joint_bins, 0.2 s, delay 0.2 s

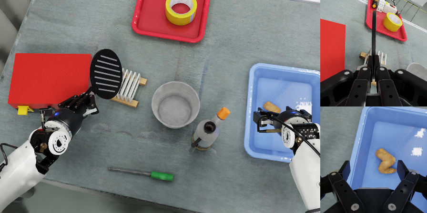R joints -34 -36 41 -72 37 4 46, 512 -309 109, 55 14 -82, 25 -97 0, 81. L joints -5 32 -27 -112 -30 35 -20, 435 213 179, 87 -19 -45, 3 -90 43, 6. Camera 156 -42 1052, 30 6 -95, 21 -98 0

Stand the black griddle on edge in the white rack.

128 145 122 143 133 162 120 229 92 117 92 141 84 141 81 0
